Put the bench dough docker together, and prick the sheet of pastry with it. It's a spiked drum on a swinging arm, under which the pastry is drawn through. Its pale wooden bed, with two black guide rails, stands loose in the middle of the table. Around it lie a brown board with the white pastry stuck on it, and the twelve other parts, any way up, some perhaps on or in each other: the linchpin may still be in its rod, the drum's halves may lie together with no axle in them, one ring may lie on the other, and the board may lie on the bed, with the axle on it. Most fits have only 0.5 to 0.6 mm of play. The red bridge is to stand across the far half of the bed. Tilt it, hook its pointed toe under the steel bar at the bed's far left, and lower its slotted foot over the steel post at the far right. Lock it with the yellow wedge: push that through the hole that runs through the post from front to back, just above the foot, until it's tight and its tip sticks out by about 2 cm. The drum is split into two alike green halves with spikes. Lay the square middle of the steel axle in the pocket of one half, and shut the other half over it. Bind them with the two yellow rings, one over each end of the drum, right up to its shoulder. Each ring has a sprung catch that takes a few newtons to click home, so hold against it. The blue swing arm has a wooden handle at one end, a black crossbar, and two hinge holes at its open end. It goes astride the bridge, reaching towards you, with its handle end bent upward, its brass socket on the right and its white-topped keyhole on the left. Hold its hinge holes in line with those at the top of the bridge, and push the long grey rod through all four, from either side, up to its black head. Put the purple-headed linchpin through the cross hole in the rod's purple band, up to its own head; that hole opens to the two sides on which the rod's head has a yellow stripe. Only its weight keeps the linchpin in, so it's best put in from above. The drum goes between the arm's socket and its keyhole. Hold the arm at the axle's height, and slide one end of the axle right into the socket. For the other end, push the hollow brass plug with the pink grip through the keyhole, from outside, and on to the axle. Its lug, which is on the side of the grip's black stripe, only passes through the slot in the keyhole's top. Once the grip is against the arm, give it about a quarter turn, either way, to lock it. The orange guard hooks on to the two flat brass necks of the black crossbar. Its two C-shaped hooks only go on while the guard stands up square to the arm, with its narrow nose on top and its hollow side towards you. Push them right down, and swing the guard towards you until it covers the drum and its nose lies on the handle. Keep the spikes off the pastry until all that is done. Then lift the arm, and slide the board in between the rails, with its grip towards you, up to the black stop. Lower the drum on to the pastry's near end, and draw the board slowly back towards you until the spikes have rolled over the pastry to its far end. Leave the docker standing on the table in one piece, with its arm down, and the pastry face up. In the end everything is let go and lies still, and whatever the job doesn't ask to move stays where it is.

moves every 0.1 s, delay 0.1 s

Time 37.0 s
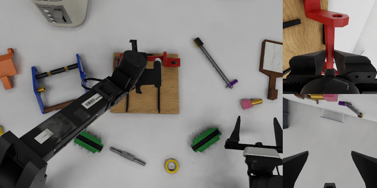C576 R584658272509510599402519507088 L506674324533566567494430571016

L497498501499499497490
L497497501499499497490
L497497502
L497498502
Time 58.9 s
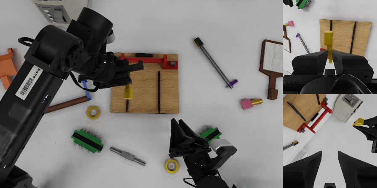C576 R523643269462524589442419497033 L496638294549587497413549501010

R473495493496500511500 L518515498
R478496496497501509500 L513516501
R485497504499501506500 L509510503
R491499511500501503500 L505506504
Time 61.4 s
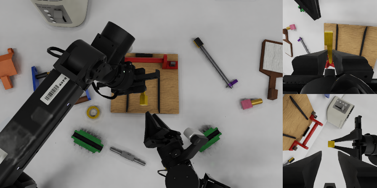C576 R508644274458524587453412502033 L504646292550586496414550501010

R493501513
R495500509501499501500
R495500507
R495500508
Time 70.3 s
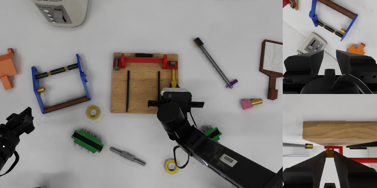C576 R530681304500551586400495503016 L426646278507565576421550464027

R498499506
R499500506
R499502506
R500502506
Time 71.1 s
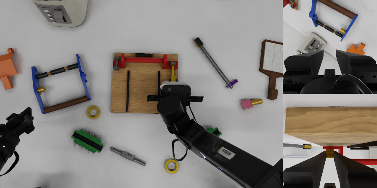C576 R530681308500552585400495503016 L426646278507565576421550464027

R500500502
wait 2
R500500503
R500500506
R500501508
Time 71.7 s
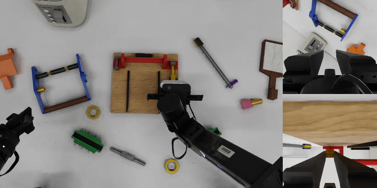C576 R530681309500552585400495503016 L426646278507565576421550464027

R500501509
R500500506
R500501505
R500501506
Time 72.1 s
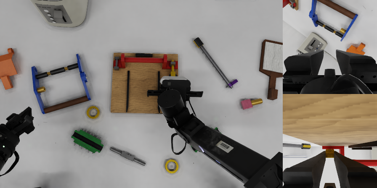C576 R530681312500552586400495504016 L426646278507565576421550464027

R500501506
R500501506
R500501506
R500501504
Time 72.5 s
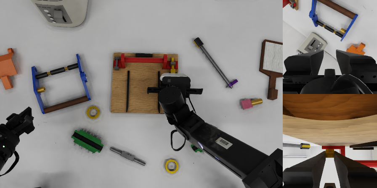C576 R530681315500552586400495504016 L426646278507565576421550464027

hold
hold
hold
R500501500499499499514
R500501499499499499512
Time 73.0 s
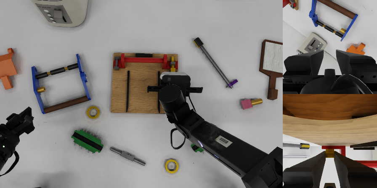C576 R530681315500552586400495503017 L426646278507565576421550464027

R500501499499499500509
hold
hold
hold
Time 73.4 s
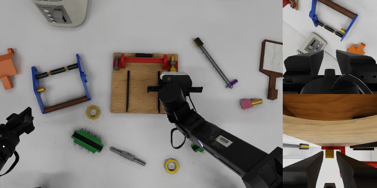C576 R530682315500552585400495503026 L426646278507565576421550464027

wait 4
R500495500
R501490500
R502481500500499500540
R503475501500498500540
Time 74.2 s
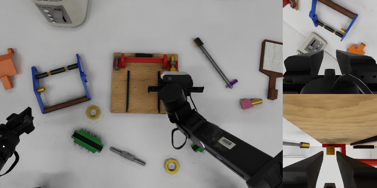C576 R530679315499553585400495502034 L426646278507565576421550464027

R502481501499493498529
R501491501497488497510
R499498501496484495500
R498500501496481495500
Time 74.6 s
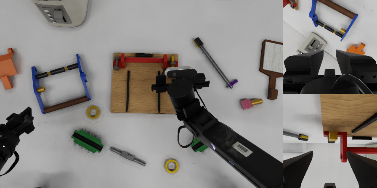C576 R532673316492554583400497493069 L426646278507565576421550464027

R497500501496480495500
R497500501496479495500
R496499501496479495500
R496498501497479495500
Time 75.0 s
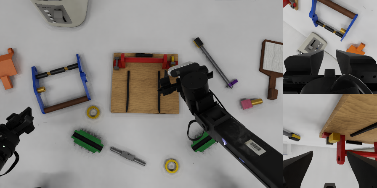C576 R532673317476561576405501469070 L426646278507565576421550464027

R496498500497479495500
R497498500496479496500
R497499500496479496500
R497501500496478495500
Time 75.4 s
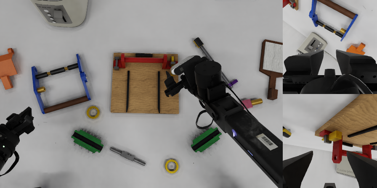C576 R532672318461566565416503446070 L426646278507565576421550464027

R496502499496478495500
R497501499496478495500
R497502498495479495500
R497502497495479495500
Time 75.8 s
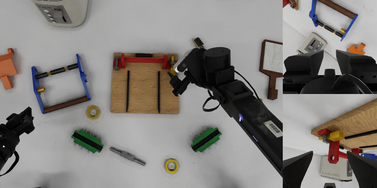C576 R532672319450571549433504426070 L426646278507565576421550464027

R498503497495478496500
R498502497495478496500
R498502496495479496500
R498502496495479496500
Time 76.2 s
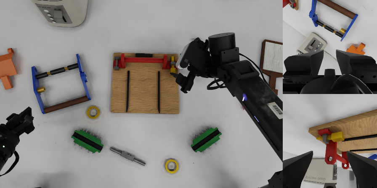C576 R532671320444577532454503411070 L426646278507565576421550464027

R498502495494478496500
R498503494494478496500
R500503494494480497500
R499504494494481497500
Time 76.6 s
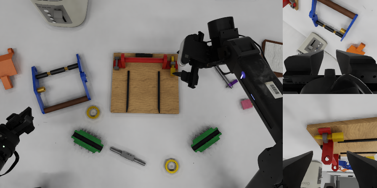C576 R531671321443581513478500402070 L426646278507565576421550464027

R499507494495486499500
R499509493496492500500
R498509495497495501500
R498507498498497501500
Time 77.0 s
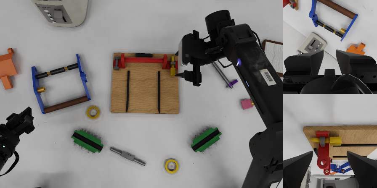C576 R531673320444583501493497400070 L426646278507565576421550464027

R498507498
R497508498
R497508498
R498506498
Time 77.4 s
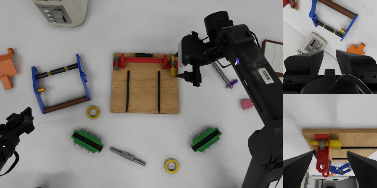C576 R531675320445583500494496400070 L426646278507565576421550464027

R498503498
R497502498
R497501499
R497501499
R498501499
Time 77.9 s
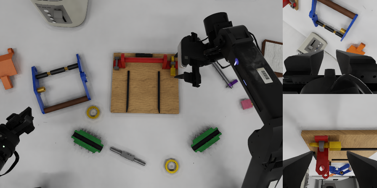C576 R531676320444583499494496400070 L426646278507565576421550464027

hold
hold
hold
hold
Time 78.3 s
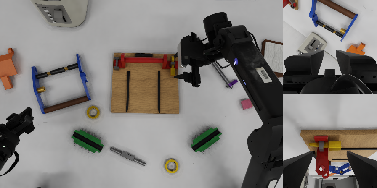C576 R531677320443582499495495400070 L426646278507565576421550464027

R500503500
R500506500
R500508500
R500508501
R500505501
R500503501
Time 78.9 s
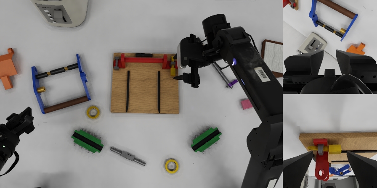C576 R531679320444583498495494400070 L426646278507565576421550464027

hold
hold
hold
R500501500500500500460
R500501500500500500460
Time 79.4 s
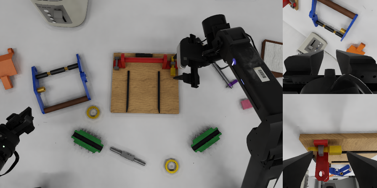C576 R531679320443582499495495400063 L426646278507565576421550464027

R500500500500500500460
R501500500500500500460
R501500500500500500460
R500500500500500500460
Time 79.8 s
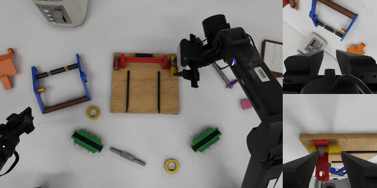C576 R531679320443582499495495400046 L426646278507565576421550464027

hold
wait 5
R500500500500500500521
R500500500500500500521
R500500500500500500517
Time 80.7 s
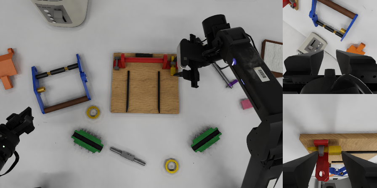C576 R531679320443582499495495400056 L426646278507565576421550464027

hold
hold
hold
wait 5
R502495500 L503503500498499498518
